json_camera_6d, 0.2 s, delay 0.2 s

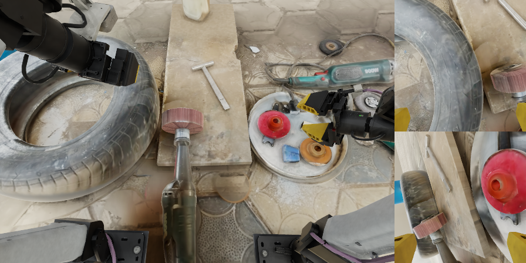R 282 -38 573, -69 -19 70, 44 66 61, 80. L -183 -127 444, 16 -1 99, 96 24 -15, 93. Camera 625, -1 -48 -88
{"right": {"position": [0.282, -0.038, 0.573], "rotation": [0.571, -0.732, 0.371, 0.442, 0.656, 0.612], "gripper": 0.080}, "left": {"position": [-0.183, -0.127, 0.444], "rotation": [0.232, -0.972, -0.046, 0.959, 0.237, -0.154], "gripper": 0.093}}

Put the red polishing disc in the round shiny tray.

{"right": {"position": [0.263, -0.053, 0.530], "rotation": [0.571, -0.723, 0.389, 0.436, 0.669, 0.602], "gripper": 0.094}, "left": {"position": [-0.183, -0.127, 0.444], "rotation": [0.232, -0.972, -0.045, 0.959, 0.237, -0.154], "gripper": 0.094}}
